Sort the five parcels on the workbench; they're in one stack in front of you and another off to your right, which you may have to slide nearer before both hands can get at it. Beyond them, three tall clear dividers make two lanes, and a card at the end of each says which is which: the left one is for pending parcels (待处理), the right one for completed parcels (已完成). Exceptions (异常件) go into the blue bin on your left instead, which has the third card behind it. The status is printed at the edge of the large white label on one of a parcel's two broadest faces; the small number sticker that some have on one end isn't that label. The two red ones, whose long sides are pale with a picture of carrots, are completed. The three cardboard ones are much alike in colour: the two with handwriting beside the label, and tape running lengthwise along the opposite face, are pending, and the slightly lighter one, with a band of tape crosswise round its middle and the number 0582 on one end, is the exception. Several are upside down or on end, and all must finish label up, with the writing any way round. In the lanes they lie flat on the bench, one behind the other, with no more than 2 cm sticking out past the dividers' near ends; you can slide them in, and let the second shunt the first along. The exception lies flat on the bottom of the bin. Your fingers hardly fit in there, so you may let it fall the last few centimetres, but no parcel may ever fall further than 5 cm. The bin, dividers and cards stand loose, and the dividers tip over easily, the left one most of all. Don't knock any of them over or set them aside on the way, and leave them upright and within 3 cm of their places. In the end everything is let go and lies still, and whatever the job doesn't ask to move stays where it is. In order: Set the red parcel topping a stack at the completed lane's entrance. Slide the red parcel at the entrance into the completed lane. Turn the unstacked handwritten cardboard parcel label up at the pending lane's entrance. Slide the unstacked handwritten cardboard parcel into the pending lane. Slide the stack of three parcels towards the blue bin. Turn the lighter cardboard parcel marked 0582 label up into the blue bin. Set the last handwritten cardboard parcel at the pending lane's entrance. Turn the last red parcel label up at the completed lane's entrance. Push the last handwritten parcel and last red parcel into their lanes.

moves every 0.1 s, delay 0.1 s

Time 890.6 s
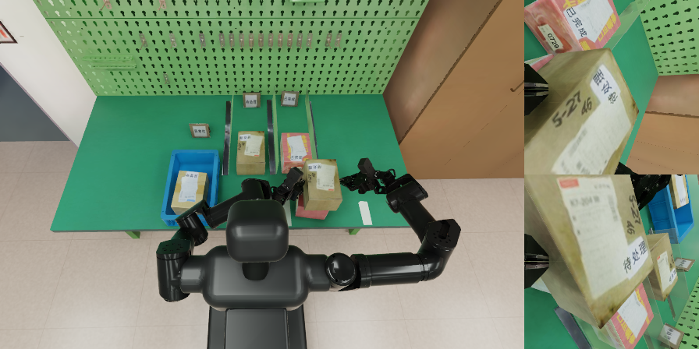C560 R593785404435566538550500586000e630713304 L551784404559550563572501431000e440766341

R489472501502498502500 L507474494
R491478501502498502500 L508477495500502498500
R490488501501497501500 L508487495500502498500e500493506
R490495500500497501500 L507494494e499495505
R489495500501497502500 L507496495
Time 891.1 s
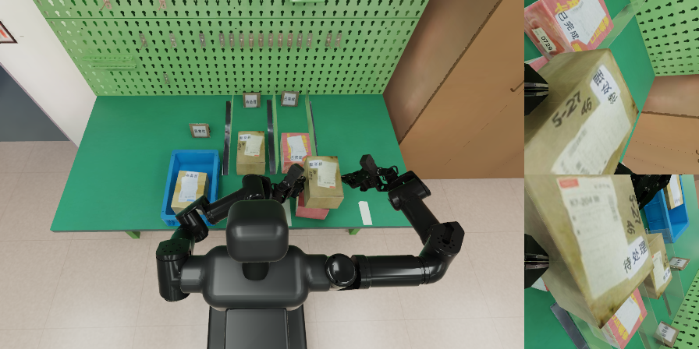C560 R593779404435566538551500586000e631712302 L551778404559550563572501431000e441763344

R489495500501497502500 L506497494
R489495500501497502500 L507497494
R490495500501497502500 L507496494
R490495500501497502500 L507496494
R490495500 L507496494
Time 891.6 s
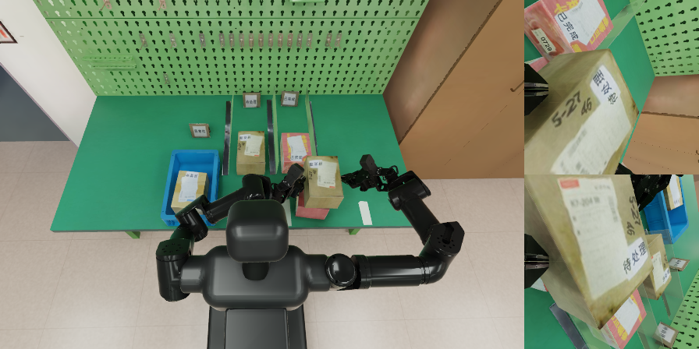C560 R593779404434565538550500587000e631712302 L551779404559551563572501431000e440763344

R490496501 L507496494
R490496501 L507496494
R490496500 L507496494
R490495500 L507496494
R490495500 L507496494
R481491500 L497491494
R473486500 L488486494500502500500
R463483501501498501500 L478484495500501501500
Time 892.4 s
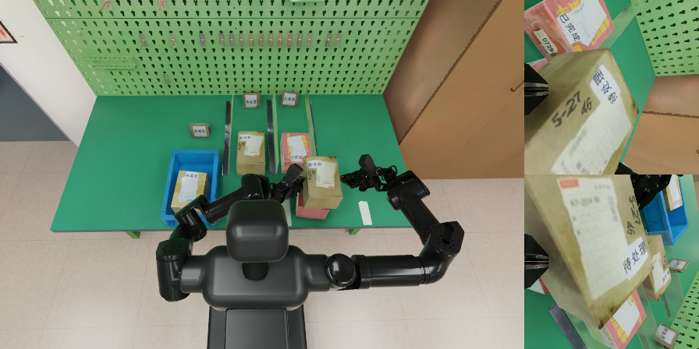C560 R591778404434565537550501587000e631712302 L548778404559551562572501431000e438762344

R458484500 L474485495500501502500
R454487498502497502500 L470488495500501502500e472491504
R455489497502497502500 L470490495500501501500e470490502
R454493497501497502500 L470493495501501502500
R454494498500497502500 L469495495
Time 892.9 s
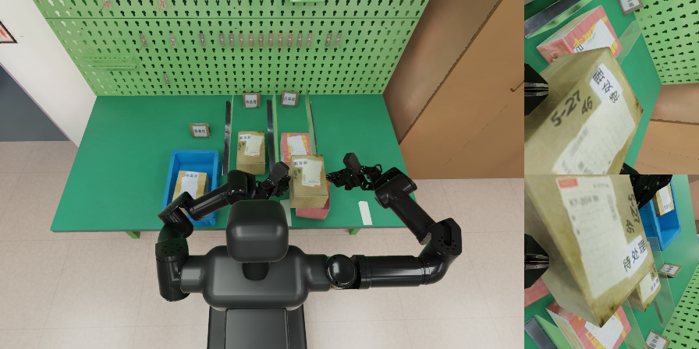C560 R572775403435565539551500586000e631711303 L530774402555555563572506431000e424759344

R454496497500497501500 L470497495500501501500
R454498497501497501500 L469500494500501502500
R454500497501497502500 L470502494
R455504496500497502500 L470505494499502501500
R456508495500497501500 L472508496499501502500
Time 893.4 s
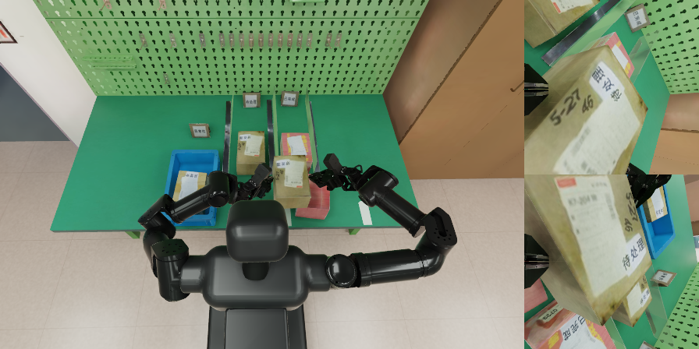C560 R554776403434565539551499586000e629711310 L511776401552557563572510431000e408756339

R457510496500497501500 L472509497
R458514496499497502500 L474512497500501501500
R459515497499497502500 L475514498500501501500
R461517498499497502500e488499530 L477516498500501501500
R462518500500497502500e486499531 L478518497499501501500e483499482
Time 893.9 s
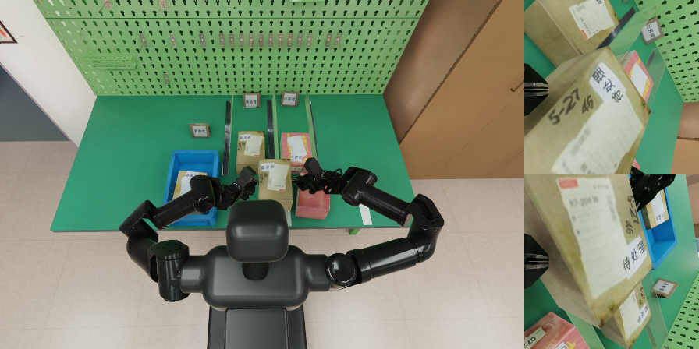C560 R539784403434565538550500587000e625712321 L496783402549559564572514432000e397753332

R464519501 L481521497499502501500e486500483
R465519503 L482521498499501501500
R466521503 L483523499499501501500
R466521503 L484524501499501501500
R467522504 L485525502499501501500
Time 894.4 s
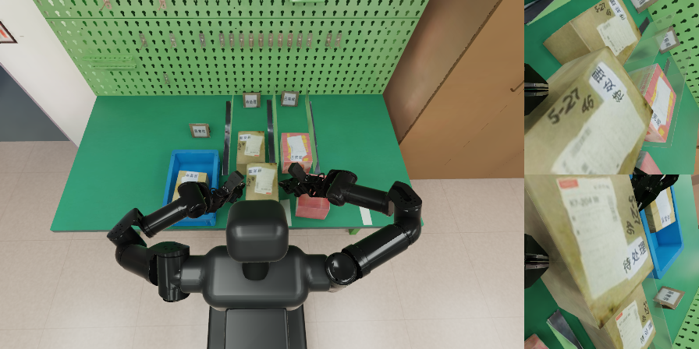C560 R524797405434565538549499587000e616715335 L481796404544562564572518433000e389751323

R468522506 L486525503499501501500
R471521508 L490525505
R475517509 L494521506499502500500
R478511508 L498516504
R482507507 L501512503
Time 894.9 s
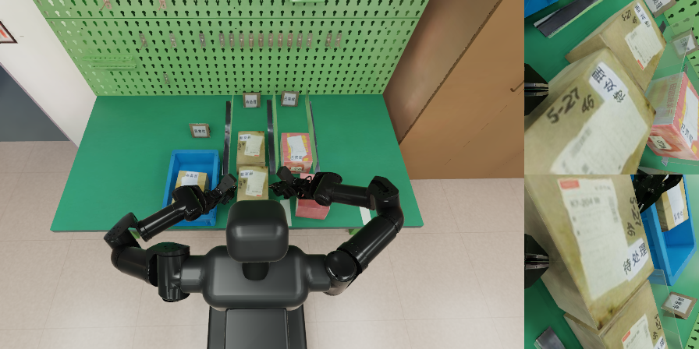C560 R516809409434566537549500587000e608722344 L473807408542564564571521433000e387751320

R484505506501499503500 L504510502
R487502503 L506507499
R491501501 L507506498
R493500501 L507505498499501498500
R494501501501499501500 L506505497
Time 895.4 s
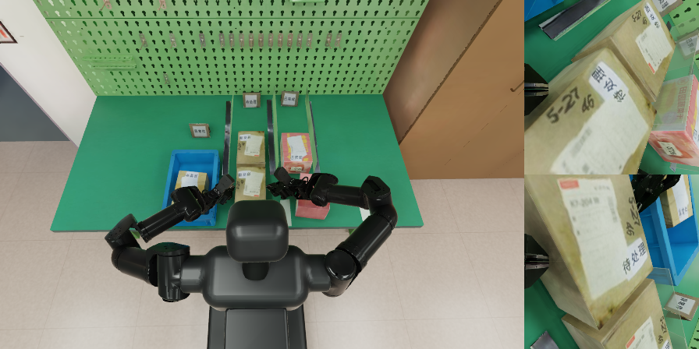C560 R513814411434565537549500587000e605725347 L470812410542564564571521433000e387752320

R497500501 L503502498
R500498501 L500500498500500499500
R502498500 L497499499
R504499501 L498500499
R503500501
